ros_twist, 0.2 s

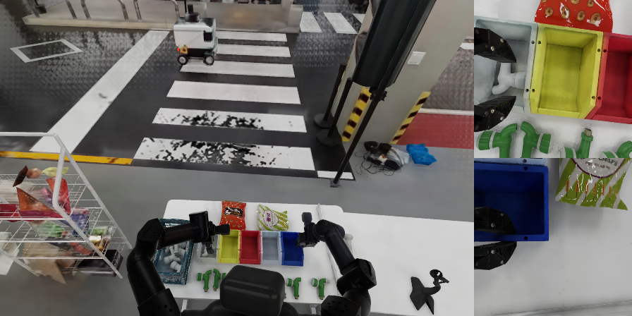R 496 -325 67, 18 0 -98, -2 -100 0, 10. L 464 189 92, 3 -10 -99, -99 -11 -2, 58. Camera -100 46 1386, 70 1 -72, 3 -100 1

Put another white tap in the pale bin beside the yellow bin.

right_twist: {linear: {x: 0.000, y: 0.000, z: 0.000}, angular: {x: 0.00, y: 0.00, z: 0.00}}
right_gripper: {position: 0.000}
left_twist: {linear: {x: -0.005, y: 0.080, z: 0.137}, angular: {x: -0.02, y: -0.03, z: 0.55}}
left_gripper: {position: 0.074}
